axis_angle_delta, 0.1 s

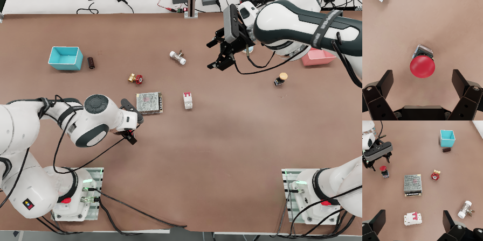R 437 -53 351, 1 71 -71, 100 -1 0, 88. L 217 300 87, 0 0 -100, -72 -70 0, 88. Camera -44 27 1030, 33 3 -95, 0 -100 -3

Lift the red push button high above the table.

right rotation: 0.02 -0.71 -0.70 0.1
left position: 0.5 -0.5 -1.3; rotation: 0.10 0.24 0.97 0.1
